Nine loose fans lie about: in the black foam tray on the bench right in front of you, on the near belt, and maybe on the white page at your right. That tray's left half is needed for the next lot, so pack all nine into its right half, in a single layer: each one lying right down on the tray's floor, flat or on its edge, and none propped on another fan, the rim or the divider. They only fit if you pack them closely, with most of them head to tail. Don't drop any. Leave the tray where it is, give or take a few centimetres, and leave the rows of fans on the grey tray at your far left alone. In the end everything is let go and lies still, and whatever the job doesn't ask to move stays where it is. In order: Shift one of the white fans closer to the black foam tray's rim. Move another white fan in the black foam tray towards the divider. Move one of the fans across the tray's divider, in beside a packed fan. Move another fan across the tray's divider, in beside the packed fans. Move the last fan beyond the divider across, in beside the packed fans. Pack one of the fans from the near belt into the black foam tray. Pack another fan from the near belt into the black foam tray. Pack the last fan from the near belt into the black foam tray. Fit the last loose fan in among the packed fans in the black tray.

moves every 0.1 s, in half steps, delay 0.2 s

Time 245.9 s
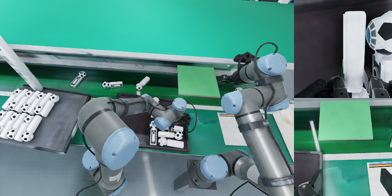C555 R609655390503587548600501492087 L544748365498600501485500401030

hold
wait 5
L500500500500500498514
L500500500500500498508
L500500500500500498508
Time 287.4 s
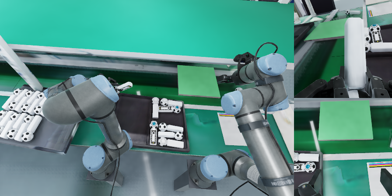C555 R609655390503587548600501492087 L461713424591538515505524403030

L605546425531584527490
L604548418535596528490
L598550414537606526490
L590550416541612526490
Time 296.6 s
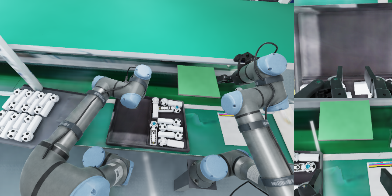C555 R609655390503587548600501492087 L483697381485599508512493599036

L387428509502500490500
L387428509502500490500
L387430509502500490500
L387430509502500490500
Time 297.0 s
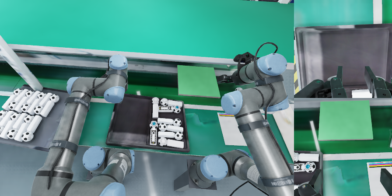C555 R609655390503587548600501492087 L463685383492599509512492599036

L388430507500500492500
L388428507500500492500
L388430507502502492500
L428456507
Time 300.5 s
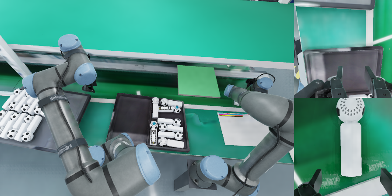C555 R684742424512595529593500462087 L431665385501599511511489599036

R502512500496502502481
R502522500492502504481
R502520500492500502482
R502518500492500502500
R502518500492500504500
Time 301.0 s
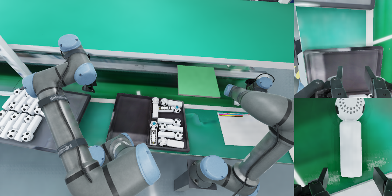C555 R684744424511596527592500461069 L431665385501599511511489599036

R502520500492500504500
R500518500
R500518498
R500518500498500502500
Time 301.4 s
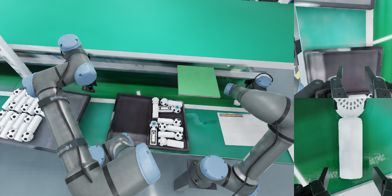C555 R685747424509597522592500462068 L431665385501599511511489599036

R500516500
R500514500
R500512500
R500512500
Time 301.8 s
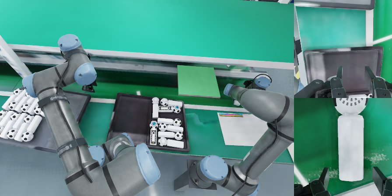C555 R685750424508597521592500462068 L431665385501599511511489599036

R500512498
R498512498
R498510498
R498510500
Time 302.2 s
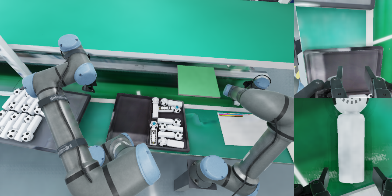C555 R685752424508597521592500462068 L431665385501599511511489599036

R500508500
R500508500
R500508500
R498508500
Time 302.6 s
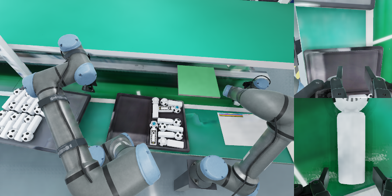C555 R685753424508597521592500462068 L431665385501599511511489599036

R498508498
R498506498
R500506500
R500506500
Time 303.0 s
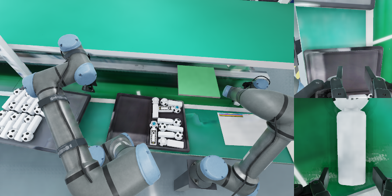C555 R685754424508597521592500462068 L431665385501599511511489599036

R500508500
R500506500
R498508500
R498506498
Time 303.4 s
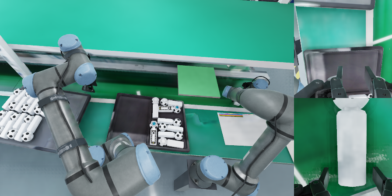C555 R685755424508597521592500462068 L431665385501599511511489599036

R498504498
hold
hold
hold
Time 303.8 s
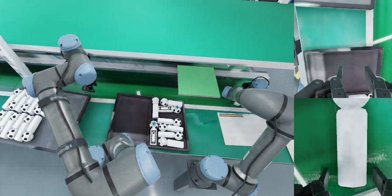C555 R685756424508597521592500462068 L431665385501599511511489599036

R500502500500500500460
R500500500500500500460
R500500500500500500460
R500500500500500500460
R500500500500500500460
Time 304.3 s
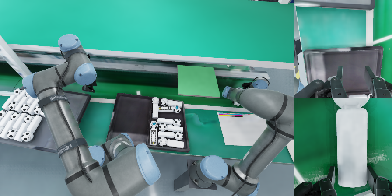C555 R685756424508597521592500462047 L431665385501599511511489599036

R500500500500500500460
R500486500500500500460
R500472500
R492460496502488498490
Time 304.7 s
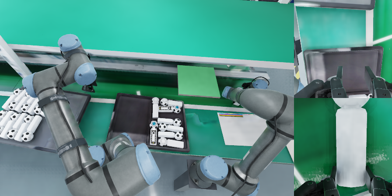C555 R685756423508597521592500462043 L431665385501599511511489599036

R482458491506476498490
R467460481508466498490
R459460476508464498490
R473474483506476498490
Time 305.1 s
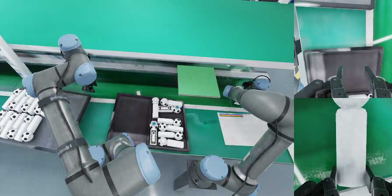C555 R681749422506597524596501473043 L431665385501599511511489599036

R488486495504490500490
R500496502
hold
hold
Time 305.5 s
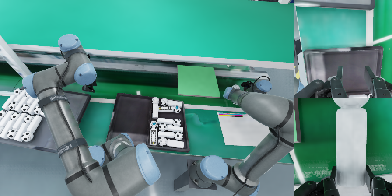C555 R678746419504596527599501483043 L431665385501599511511489599036

hold
R484496505500494498490
R431486513500476498490
R357474522500448498490
R285462521502424498490
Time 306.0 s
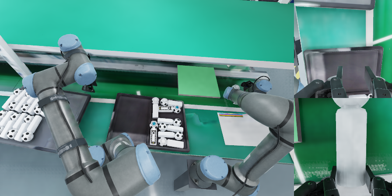C555 R676746420503596527599501485043 L431665385501599511511489599036

R236458504502404498490
R207458475504390498490
R204464439506382498490
R216472405508380498490
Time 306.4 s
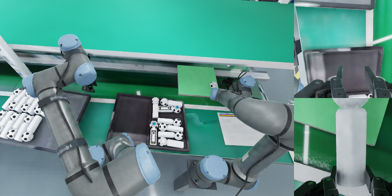C555 R630738421489596526591499542043 L431665385501599511511489599036

R247480383508386500490
R287488373508394500490
R335494377508410502490
R382500397508428502490
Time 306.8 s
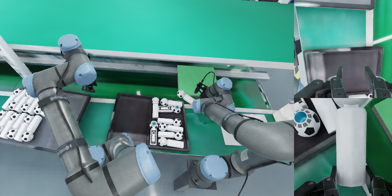C555 R587735405475595518547496588043 L431665385501599511511489599036

R431502433504456502490
R471502471502480500490
R492500494
hold
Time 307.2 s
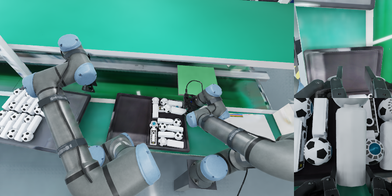C555 R567734388468594509507492599043 L431665385501599511511489599036

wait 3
R500512498492500490490
R502522498485500479490
R502528498485500479490
R502528500491500488490
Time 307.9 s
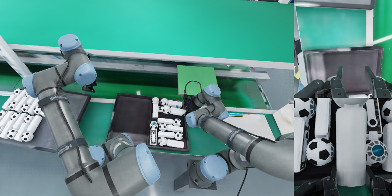C555 R567735388471595507506494600043 L431665385501599511511489599036

R500520500
R498518500
R500518500
R500520500
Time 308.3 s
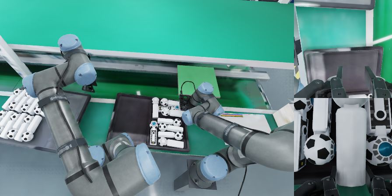C555 R567740388478598502506500600043 L431665385501599511511489599036

R500518500
R500516500
R502518498
R500516500
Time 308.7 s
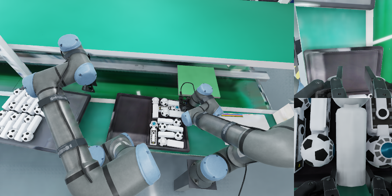C555 R567743388478598502506500600043 L431665385501599511511489599036

R500514500
R500512500
R502512500
R500512500
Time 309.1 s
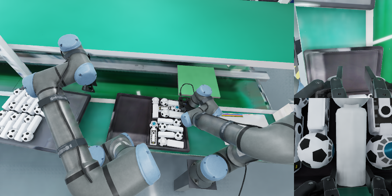C555 R567745388478598502506500600043 L431665385501599511511489599036

R500510500
R500508498
R500506500
R500508500
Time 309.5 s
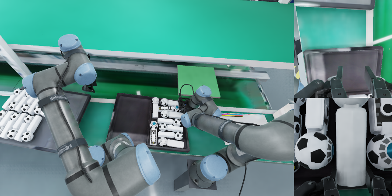C555 R567747388478598502506500600043 L431665385501599511511489599036

R500508500
R500506500
R500506500
R500506500
